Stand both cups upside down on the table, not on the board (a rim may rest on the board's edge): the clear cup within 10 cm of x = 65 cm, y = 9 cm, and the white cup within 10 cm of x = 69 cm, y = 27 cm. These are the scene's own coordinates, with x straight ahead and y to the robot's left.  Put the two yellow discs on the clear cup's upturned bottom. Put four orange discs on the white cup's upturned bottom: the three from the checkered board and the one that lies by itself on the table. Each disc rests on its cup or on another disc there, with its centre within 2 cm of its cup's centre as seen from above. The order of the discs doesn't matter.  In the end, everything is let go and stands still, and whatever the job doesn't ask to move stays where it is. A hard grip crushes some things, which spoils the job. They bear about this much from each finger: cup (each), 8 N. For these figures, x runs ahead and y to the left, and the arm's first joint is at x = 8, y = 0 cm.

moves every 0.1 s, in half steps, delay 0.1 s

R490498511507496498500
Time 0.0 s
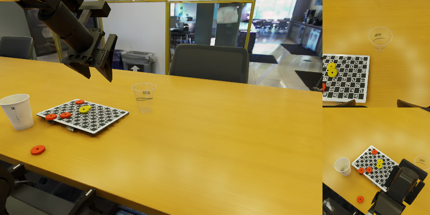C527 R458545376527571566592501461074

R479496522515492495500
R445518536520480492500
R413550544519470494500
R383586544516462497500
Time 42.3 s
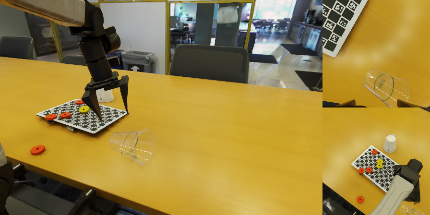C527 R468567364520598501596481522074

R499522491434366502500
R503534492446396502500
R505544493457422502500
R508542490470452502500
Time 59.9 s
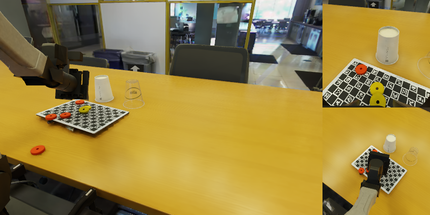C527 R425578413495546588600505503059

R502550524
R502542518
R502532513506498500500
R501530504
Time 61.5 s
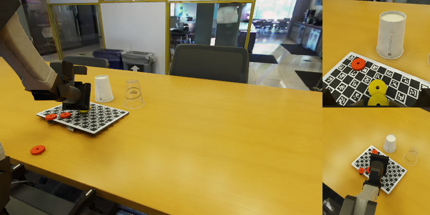C527 R424590417493547588600506504046

R504498499500502500495
R504498499500500500495
R504498501500500500495
R502498501500500500495
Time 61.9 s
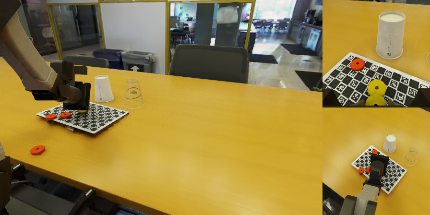C527 R425590417494547588600506504039

R498498499500500500495
R498498499500500500495
R498498499500500500495
R499478504504500499508
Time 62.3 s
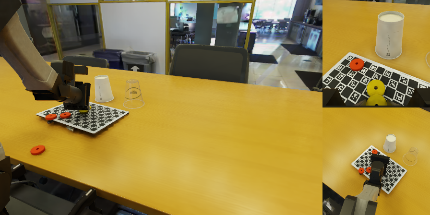C527 R425590417494547588600506504035

R500458506509500499500
R515434518509504499500
R529408531510506497500
R556400547499512497500
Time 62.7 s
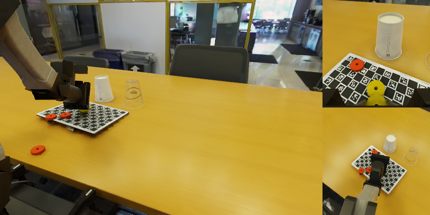C527 R425588417494546588600506503035

R577400559491516497500
R597404557482520496500
R605422545474522495500
R609452534467522497500
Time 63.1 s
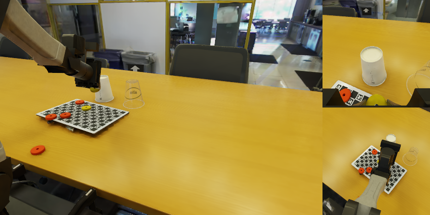C527 R438569430503543590600505495035

R608482523461522497500
R604504511458520500500
R599508507460520501500
R593508507463518502500
